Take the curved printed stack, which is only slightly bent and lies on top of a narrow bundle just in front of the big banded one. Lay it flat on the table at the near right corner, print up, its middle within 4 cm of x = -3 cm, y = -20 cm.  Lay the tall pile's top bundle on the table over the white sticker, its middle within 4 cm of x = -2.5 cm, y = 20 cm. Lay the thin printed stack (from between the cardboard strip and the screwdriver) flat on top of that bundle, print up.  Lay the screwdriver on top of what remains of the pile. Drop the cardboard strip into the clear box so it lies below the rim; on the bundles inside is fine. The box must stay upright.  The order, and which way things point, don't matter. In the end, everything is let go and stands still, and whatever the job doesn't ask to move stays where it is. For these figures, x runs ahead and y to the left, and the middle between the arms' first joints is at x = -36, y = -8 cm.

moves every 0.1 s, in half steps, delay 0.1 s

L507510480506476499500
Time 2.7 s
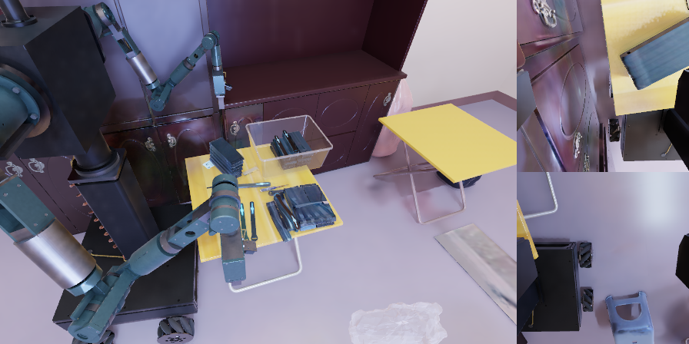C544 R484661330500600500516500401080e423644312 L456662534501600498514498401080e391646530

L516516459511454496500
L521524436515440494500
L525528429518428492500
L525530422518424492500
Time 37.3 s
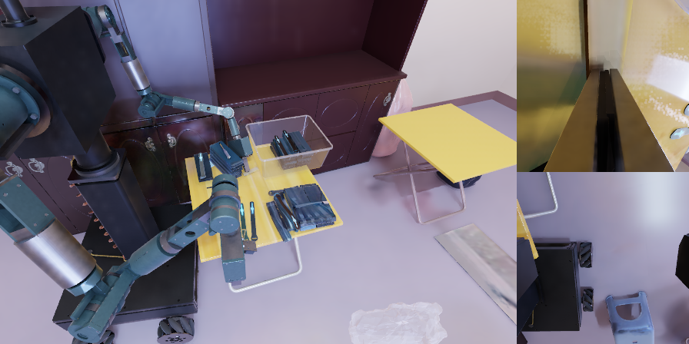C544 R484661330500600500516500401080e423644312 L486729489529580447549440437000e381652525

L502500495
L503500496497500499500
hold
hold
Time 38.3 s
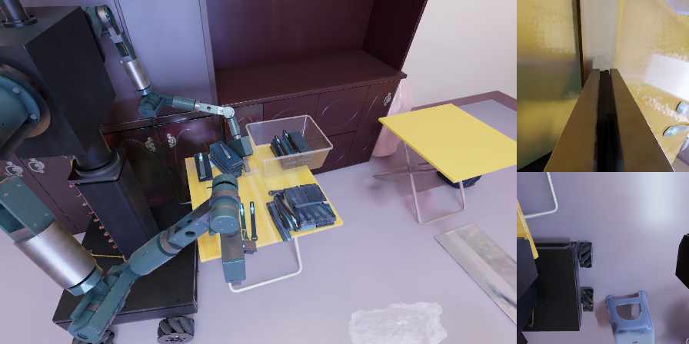C544 R484661330500600500516500401080e423644312 L487727488531578445547438438000e381652525

L505506493
L501510497
L500508500
L500506500
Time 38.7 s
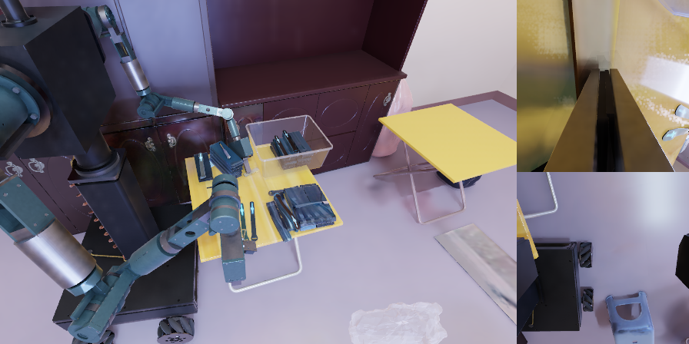C544 R484661330500600500516500401080e423644312 L488729487533577445547436439000e381652524

hold
hold
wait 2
L495502507504498503500
L493502516509498504500
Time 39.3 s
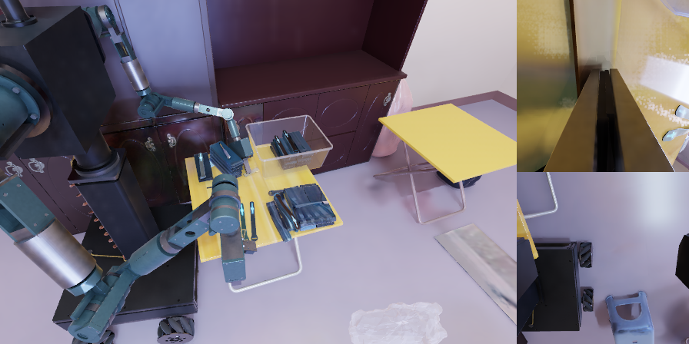C544 R484661330500600500516500401080e423644312 L488729487533577446547437438000e381652524

L487502526516498507500
L483502535522498511500
L482502537526496513500
L480502538528496514500
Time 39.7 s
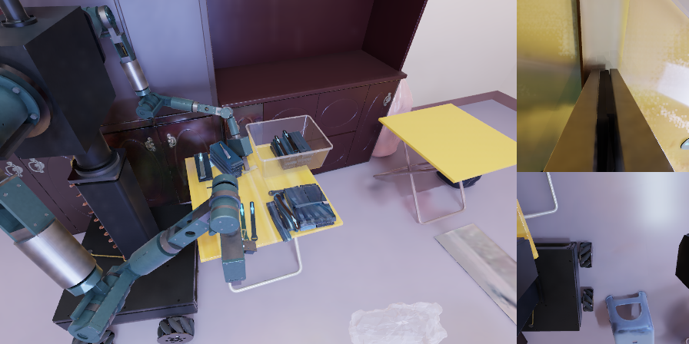C544 R484661330500600500516500401080e423644312 L486729494529585457552448432000e380652524

L481502540528498514500
L481502540529498516500
L482502537529498516500
L483500535528500514500
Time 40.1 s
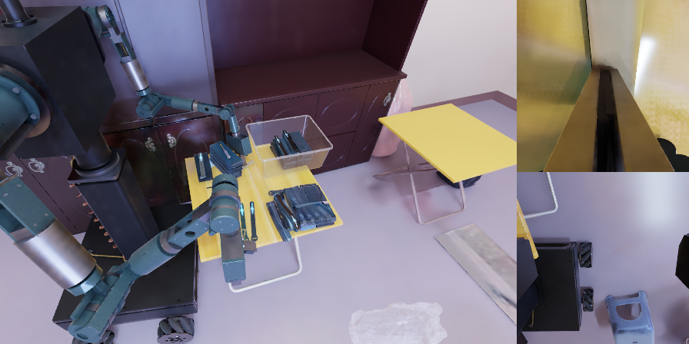C544 R484661330500600500516500401080e423644312 L481730503519596478558471424000e382652524

L488498532526500511500
L487500530525500511500
L493500516513500507500e515494510
Le506496510
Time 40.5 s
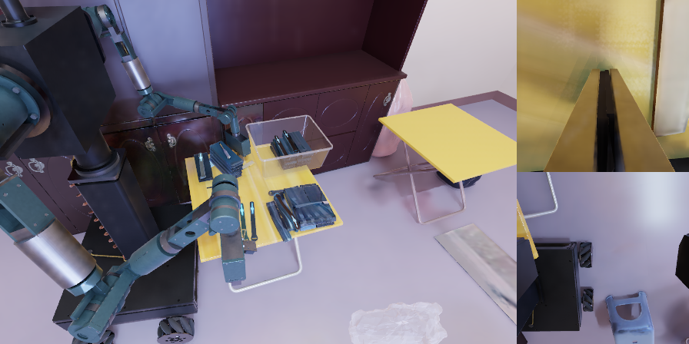C544 R484661330500600500516500401080e423644312 L477731509510599496560490421000e385651524

hold
hold
hold
L499472498509500495540
L498446497517498489540
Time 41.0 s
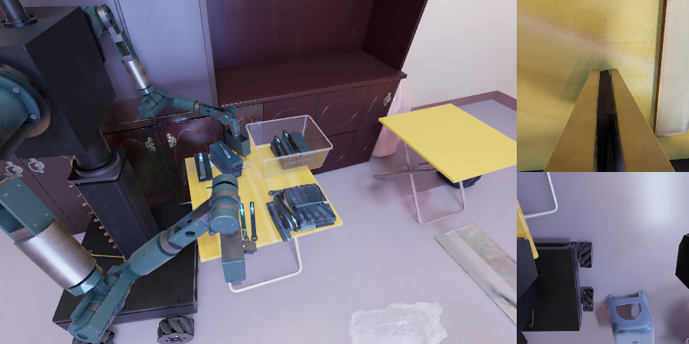C544 R484661330500600500516500401080e423644312 L478728510512599499560492421017e385651525

L503444489523498483540
L508450486528500480540
L509460483523500483528
L506472485518500488507
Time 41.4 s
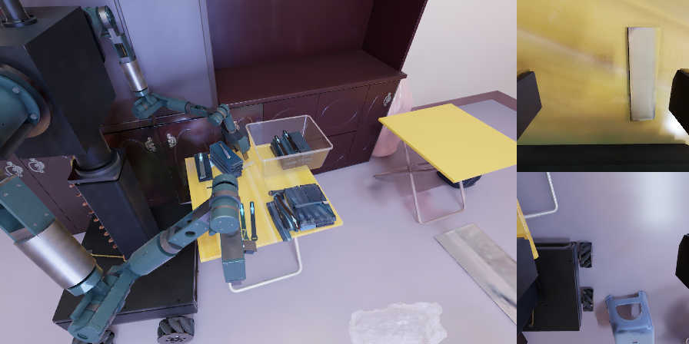C544 R484661330500600500516500401080e423644312 L479718508523596515561498421077e381653523

L503486494510500494500
L500498496e502498508
Le503498510
hold
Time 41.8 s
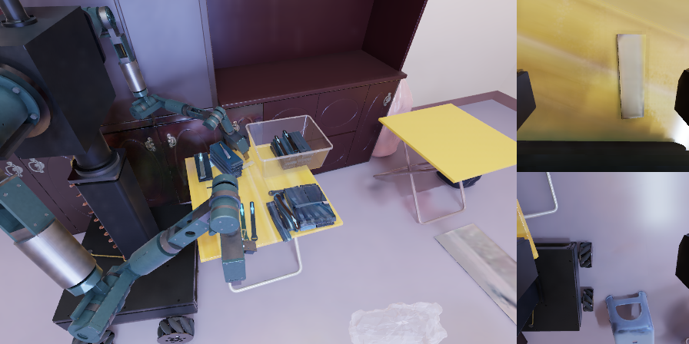C544 R484661330500600500516500401080e423644312 L480715507527594521561500421080e380653522

hold
hold
L508520502
L515540503
L514544504
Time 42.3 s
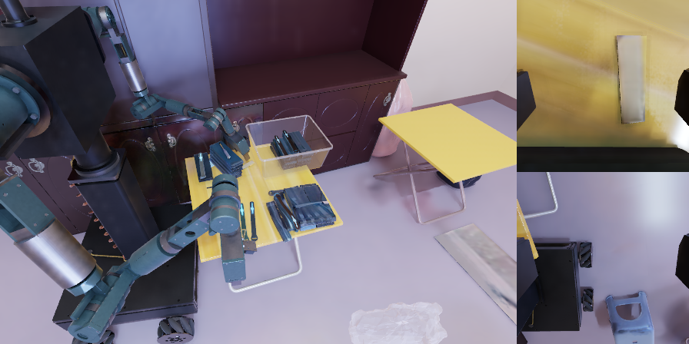C544 R484661330500600500516500401080e423644312 L481718507527594521560501420080e381653522

L513538502
L511530503
L508524502
L507520501
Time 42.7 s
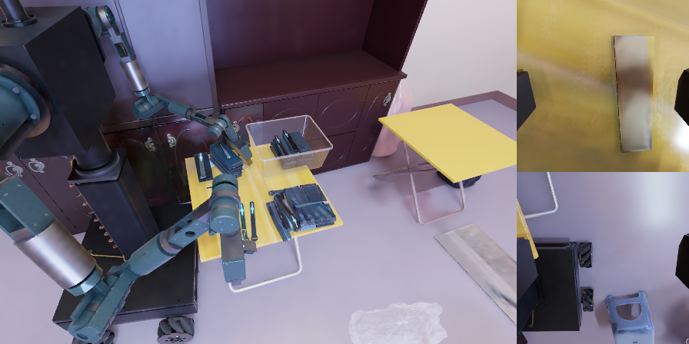C544 R484661330500600500516500401080e423644312 L483726507527594521560501420080e384652522

L507516501e510494510
L505512502e510496513
L505508504
L503506501
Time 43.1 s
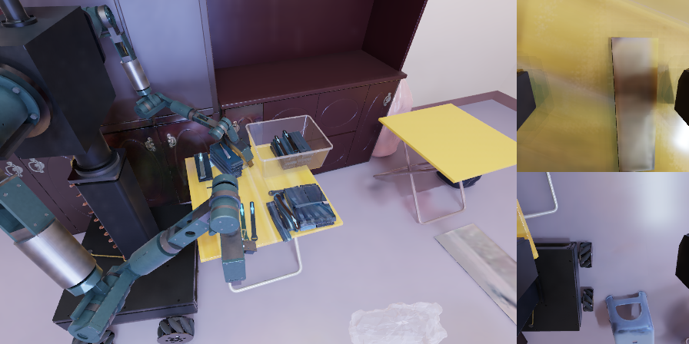C544 R484661330500600500516500401080e423644312 L485729508527594521561501421080e385651523

L501506502
L501506502
L502504499
hold
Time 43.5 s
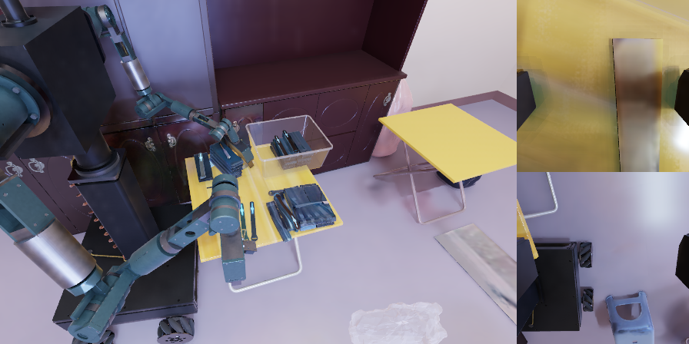C544 R484661330500600500516500401080e423644312 L485730508527594521561501420080e386651523

hold
hold
hold
L498502501500500500460
L498502501500500500460
